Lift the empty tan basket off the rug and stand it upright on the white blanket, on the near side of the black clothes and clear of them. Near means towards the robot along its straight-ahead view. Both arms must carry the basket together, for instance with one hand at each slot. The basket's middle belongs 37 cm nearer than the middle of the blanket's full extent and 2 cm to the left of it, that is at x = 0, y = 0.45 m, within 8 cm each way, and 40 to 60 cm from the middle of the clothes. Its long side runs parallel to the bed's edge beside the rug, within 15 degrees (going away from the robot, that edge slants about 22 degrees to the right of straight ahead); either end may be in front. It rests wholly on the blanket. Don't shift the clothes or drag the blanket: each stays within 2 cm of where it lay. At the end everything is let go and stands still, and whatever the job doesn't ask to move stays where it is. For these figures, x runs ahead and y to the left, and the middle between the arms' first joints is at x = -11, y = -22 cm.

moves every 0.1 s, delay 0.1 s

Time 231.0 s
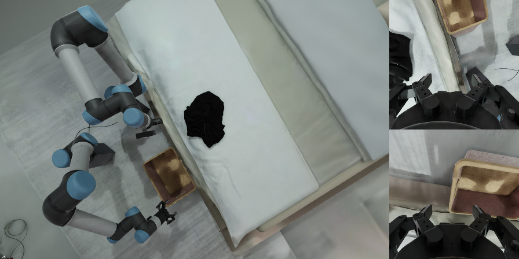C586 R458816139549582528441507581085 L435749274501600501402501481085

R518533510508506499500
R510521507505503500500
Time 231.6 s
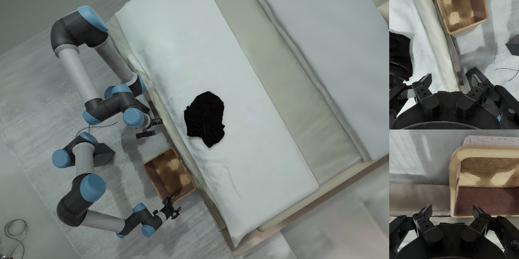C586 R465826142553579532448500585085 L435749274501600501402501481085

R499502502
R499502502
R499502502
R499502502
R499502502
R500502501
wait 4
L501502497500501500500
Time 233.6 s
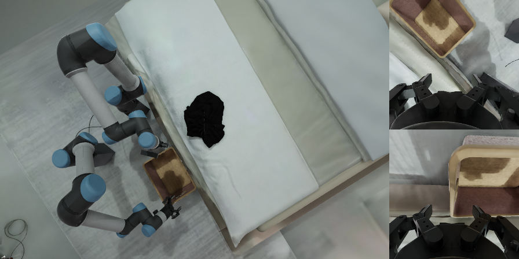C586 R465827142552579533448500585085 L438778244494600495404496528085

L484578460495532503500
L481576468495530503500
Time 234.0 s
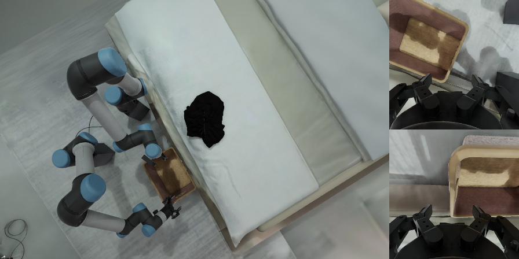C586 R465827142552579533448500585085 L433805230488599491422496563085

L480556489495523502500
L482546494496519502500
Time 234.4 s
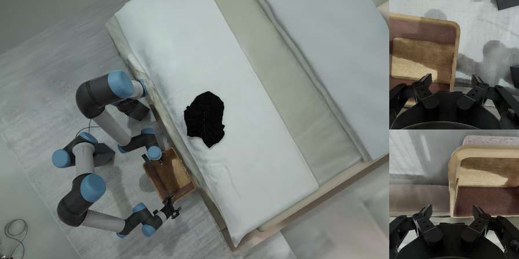C586 R465827142552579533448500585085 L427823225484598489443500582085

L495511501500504501500
L497504502
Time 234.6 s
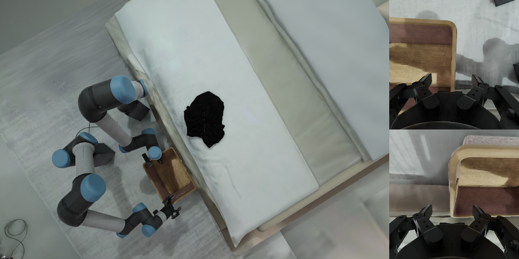C586 R465827142552579533448500585085 L425827224483598489447501585085

L499502503
L499502502
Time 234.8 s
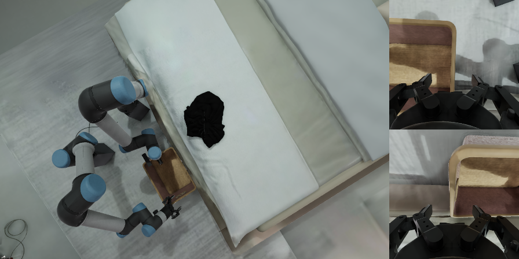C586 R465827142552579533448500585085 L425827224482598489447500585085

L499501502
L499501502
L499501502
L499501502
L499501502
hold
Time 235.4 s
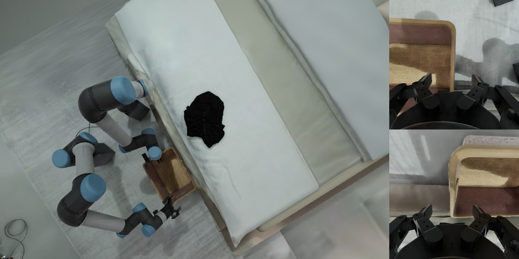C586 R465827142552579533448500585085 L425827225482598489447500585085

hold
hold
R503505502500500500487 L499505500500500500492
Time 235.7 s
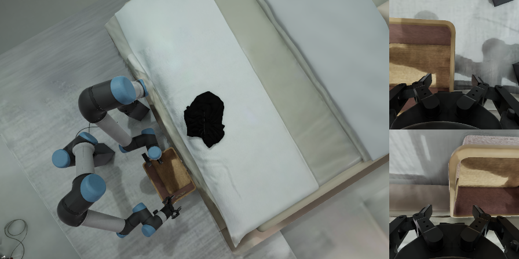C586 R465827142552579533448500585085 L425827225482598489447500585085

R506509504500500500487 L499510499500500500492
R508513505500500500487 L498513498500500500492
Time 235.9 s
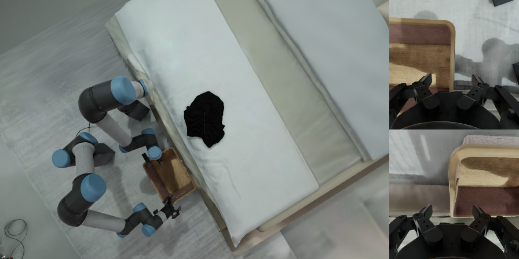C586 R465827142552579533448500585085 L425828225482598489447500585085

R508511504 L499512498
R507511503 L498510498
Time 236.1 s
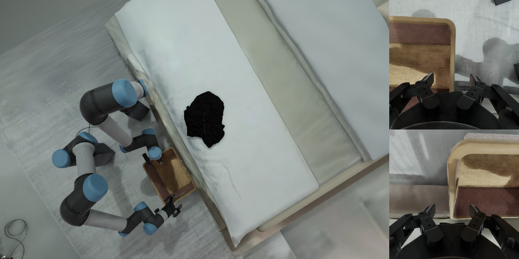C586 R467830144552579533448499585072 L424831225482598489447500585077

R506509503 L499509499
R504507502 L499507499
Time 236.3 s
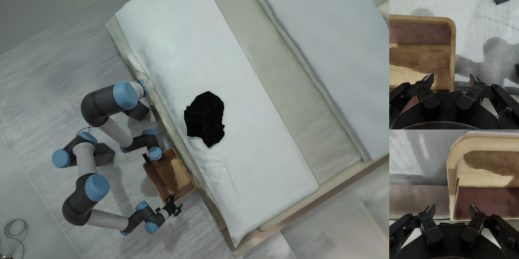C586 R468832144552579533448499585072 L424832224482598489447500585077

R504506502499500500486 L499507499500500500492
R504506501499500500486 L498507499500500500492
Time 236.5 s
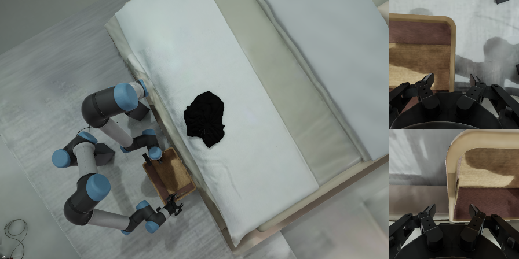C586 R469833145552579533448499585072 L424833224482598489447500585077

R505507502499500500487 L498507499500500500492
R504506502 L499507499
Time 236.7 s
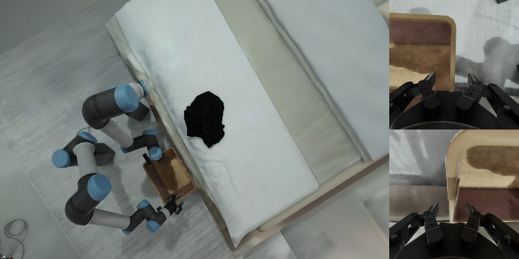C586 R469834145552579532448500585058 L424834224482598489447500585069

R504505502 L499506499
R503504501 L499506499
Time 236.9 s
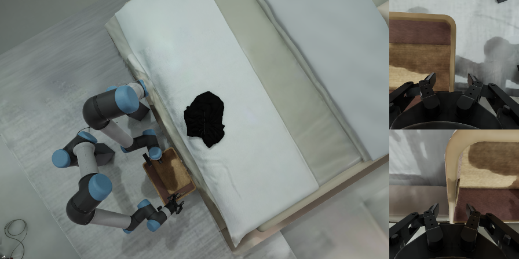C586 R470835146552579532448500585058 L424836224482598489447500585069

R503504501 L499505499
R503504501 L499505499
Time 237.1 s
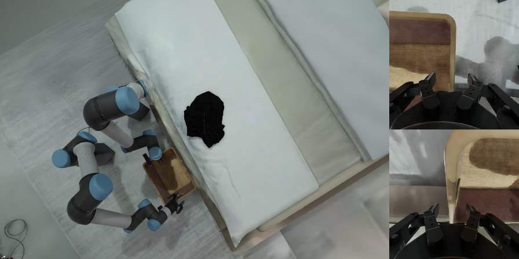C586 R471836146552579532448500585058 L424836224482598489447500585069

R503504501 L499504499
R502503500 L499504499
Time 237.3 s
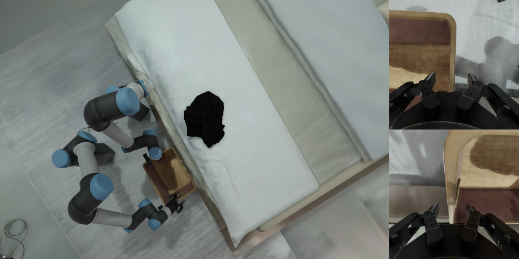C586 R471837147552579532448500585058 L423837224482598489447500585069

R502503500 L499504500
R502503500 L499504500
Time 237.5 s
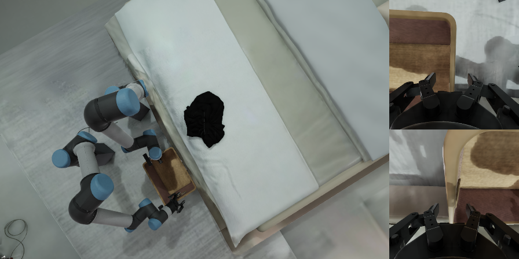C586 R472837147552579532448500585058 L423838224482598489447500585069

R502503500 L499503500
R501502500 L499503499
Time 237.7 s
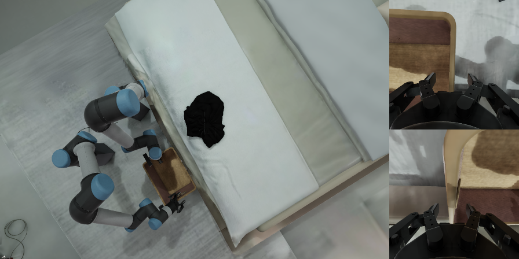C586 R472838147552579532448500585058 L423838224482598489447500585069

R501502500 L499503499
R501502500 L499503499
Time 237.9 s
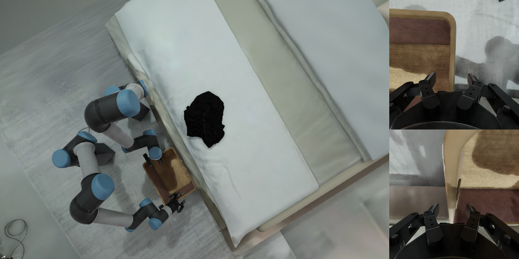C586 R472838147552579532448500585058 L423838224482598489447500585069

R502502500 L500503499
R502502500 L500503499
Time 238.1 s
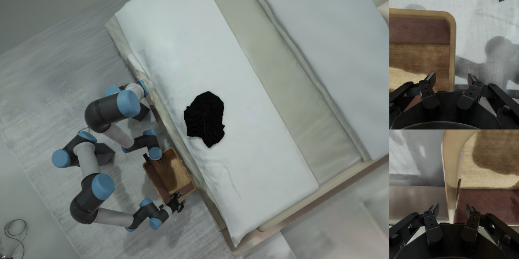C586 R472839147552579532448500585058 L423839224482598489447500585069

R502502501 L499503499
R501502500 L499502499
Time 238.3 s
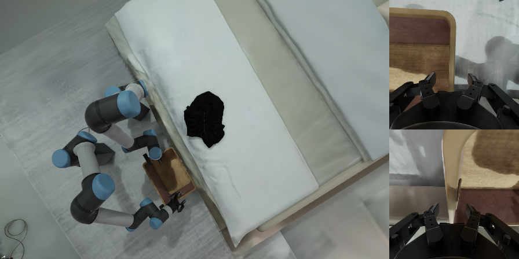C586 R473839147552579532448500585058 L423839224482598489447500585069

R501500500500500500487 L500501499500500500491
R500499499500500500487 L500499499500500500491
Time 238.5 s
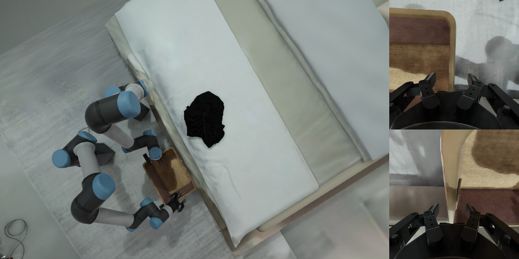C586 R473839148552579532448500585058 L423840224482598489447500585069

R500499500500500500460 L500499499500500500460
R500499499500500500460 L500499499500500499460
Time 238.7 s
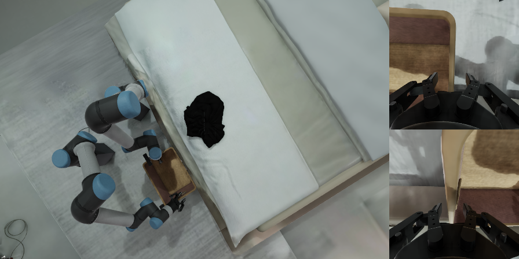C586 R473839148552579533448500585045 L423839224482598489448499585060

R500499499500500500460 L501500499500500499460
R500499499500500500470 L501500499500500500460
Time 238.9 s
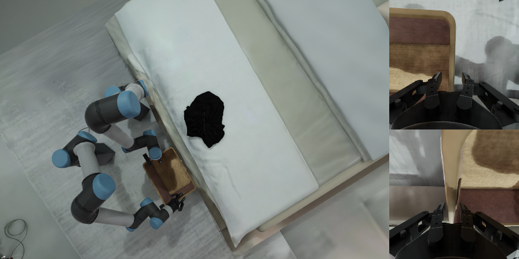C586 R473839148552579533448499585024 L423839224482598490448500585037

R499499499500500500483 L501499499499500500471
R499499499499500500484 L500499499499500500481
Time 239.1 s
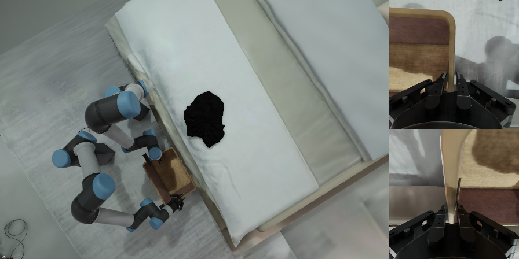C586 R473839148552579533447499585017 L423839224482598489448500585017

R499499498499500500484 L500500500500500500486
R499499498 L500500499500500500486
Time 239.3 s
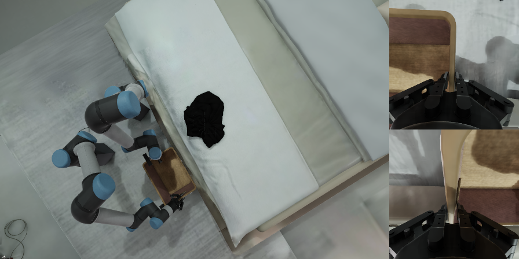C586 R473839148552579533447499585017 L423839224482598489448500585014

R499499498 L501500499500500500486
R499499498
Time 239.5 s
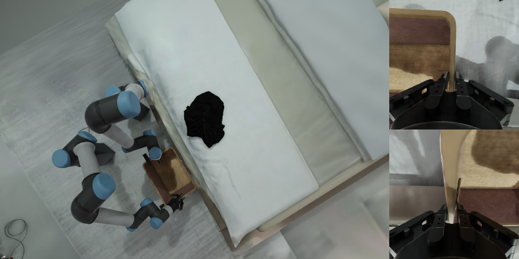C586 R473839148552579533447499585017 L423839223482598489448500585014

R499499498
R499499498
R499499498
R499499498
R499499498
R499499498
R499499498
R499499498
R499499498
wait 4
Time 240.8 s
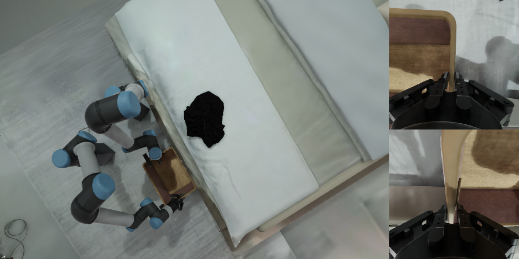C586 R473839148552579532447500585017 L423839223482598489448500585014

hold
R500490500 L500490500
R500481500 L500481500
R500463499 L499464500
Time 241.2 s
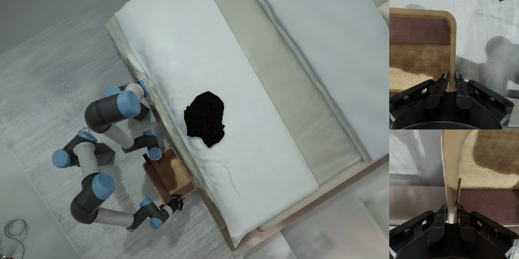C586 R473837148552579532447500585017 L423838223482598489448500585014

R499454499 L498454499
R498441498 L497441498
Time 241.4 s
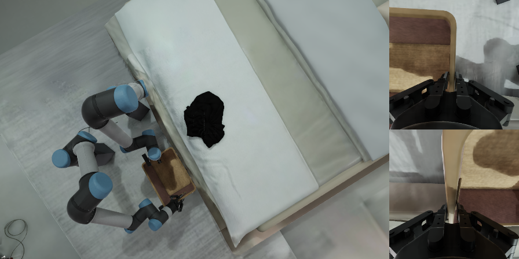C586 R473831148552579532447500585017 L423832223482598489448500585014

R497437497 L496436498
R496433497 L495432497
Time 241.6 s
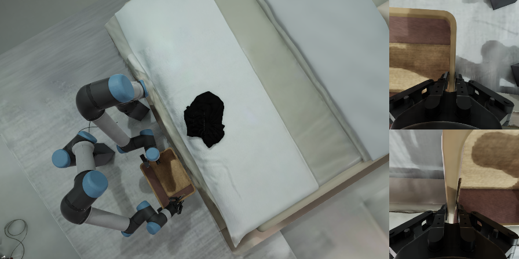C586 R472821147552579532447500585017 L422821223482598489448500585014

R496434497 L494432497
R496433497 L495433497
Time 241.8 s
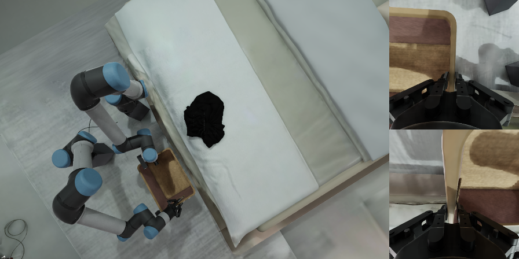C586 R471809147552579532447500585017 L422809223482598489448500585014

R497433497 L496432498
R500432502 L498432502
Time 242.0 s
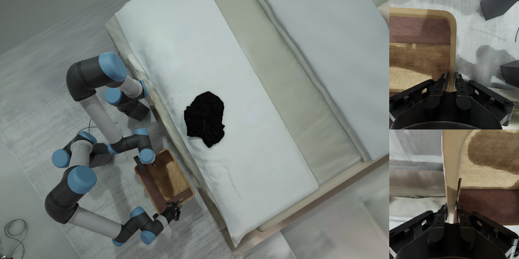C586 R471797146552579532447500585017 L421798222482598489448499585014

R502433506 L500432506
R506435514 L503435515
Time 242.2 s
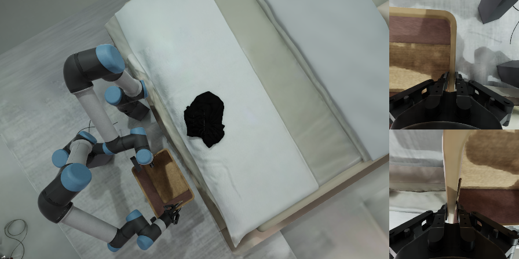C586 R470785147552579532447500585017 L421786223482598489448499585014

R508436519 L506436520
R511439527 L508439527
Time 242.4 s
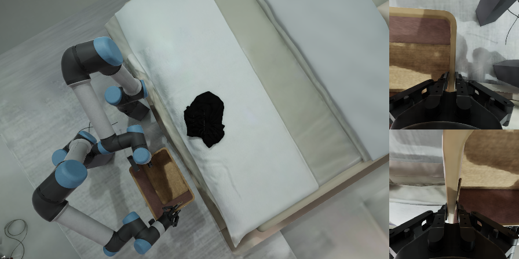C586 R471774149552579532447499585017 L421774225482598489448500585014

R511441529 L509440531
R512444534 L510444536
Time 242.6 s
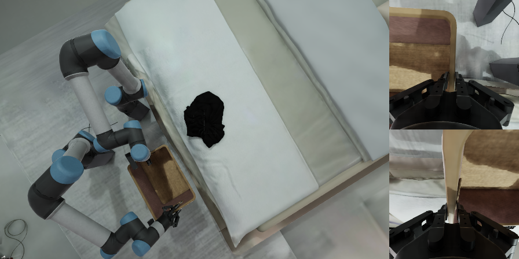C586 R473763154552579532447499585017 L423764230482598489448500585014

R512445537 L511445538
R513447540 L511448541
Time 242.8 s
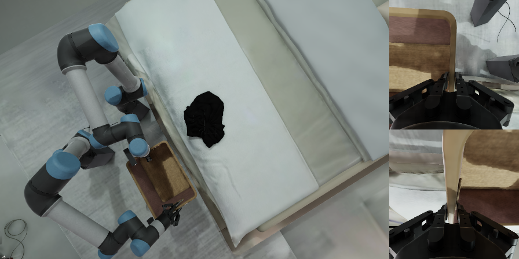C586 R474756159552579533447499585017 L425756234482598489448500585014

R513449541 L510448543
R512451544 L510450545
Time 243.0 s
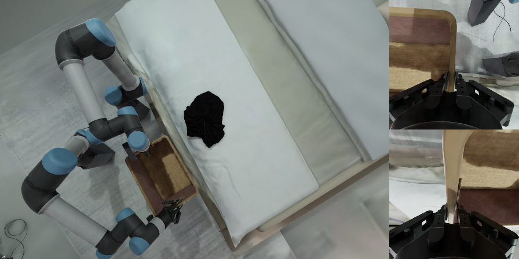C586 R476746166552579532447500585017 L427747242482598489448500585014

R511452545 L509451546
R510453546500501499490 L508453548
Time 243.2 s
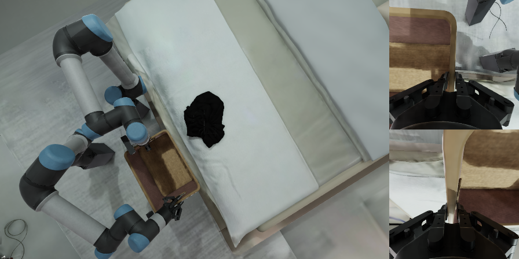C586 R478735176552579532447500585017 L429736251482598489448500585014

R510454547 L507454549
R509456549 L507456551500501500490
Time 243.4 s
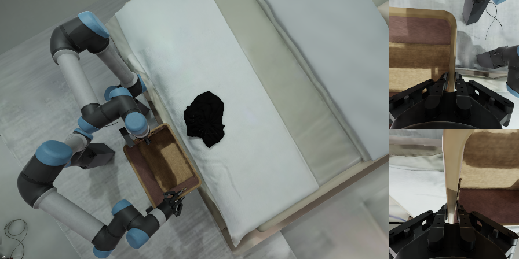C586 R480727184552579532448500585017 L431728260482598489448500585014

R509457550 L507456552
R508458551 L506458553
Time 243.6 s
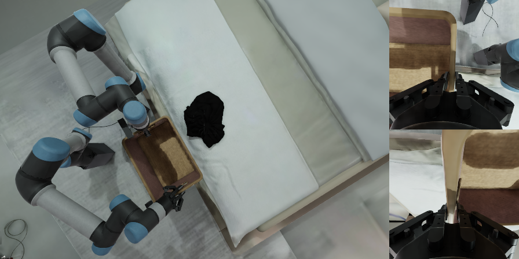C586 R481720193553579532448500585017 L432720269482598490448500585014

R508459551 L506458554
R507460552 L505460555
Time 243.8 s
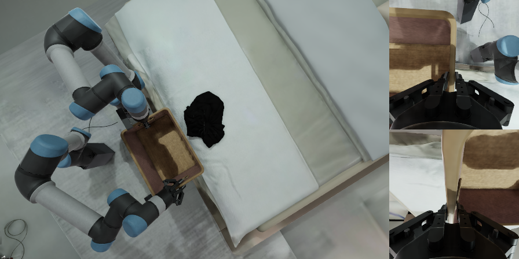C586 R483712202553579532448500585017 L434713278482598490448499586014

R507461553 L505460555
R506466548 L504465551
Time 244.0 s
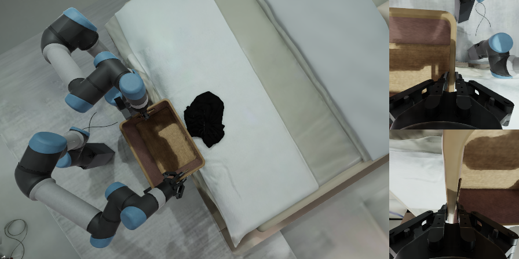C586 R484705212553579532448500585017 L435706287482598489448500586014

R505470544 L504469546
R504478536 L502476538
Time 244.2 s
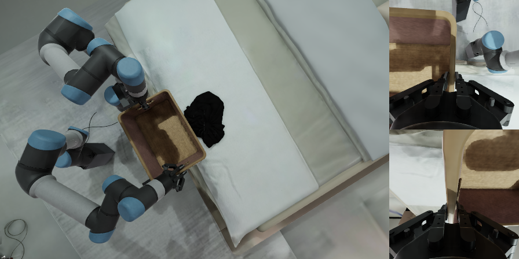C586 R484698220553578532448500585017 L436699296482598489448500586014

R504482531 L501480533
R504490523500501501490 L501487525
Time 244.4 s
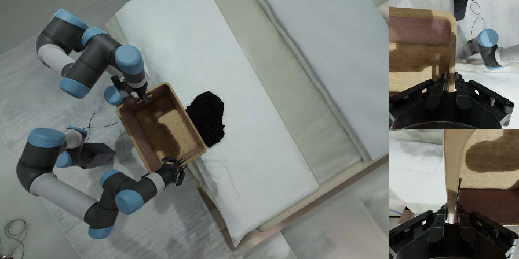C586 R485695226553578532448500585017 L436696302482598489448500586014

R504495519 L501491521
R503498515 L500495517
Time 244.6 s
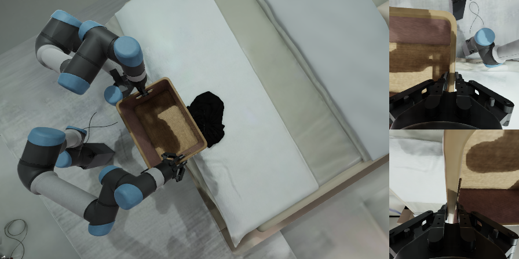C586 R485691231553579532448500586017 L437693307482598489448500586014

R503498516 L499495517
R503498515 L500495517
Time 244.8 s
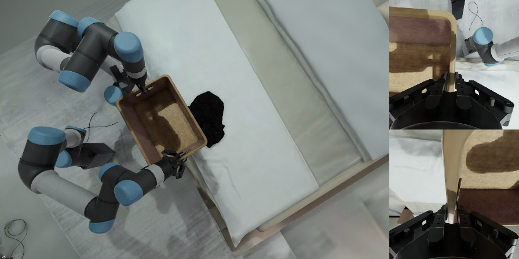C586 R485691233553579531449500586017 L437692309482598489448500586014

R503499516 L500494518
R503499516 L500495518
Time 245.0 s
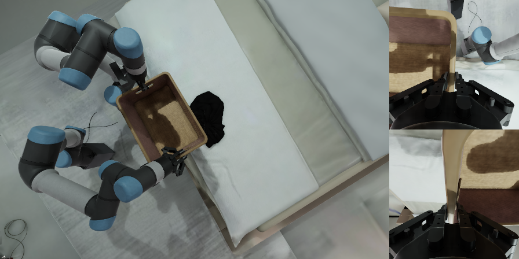C586 R485690237553579531449500586016 L437691313482598489448500586014

R503500514 L499495516
R504501514 L500497516
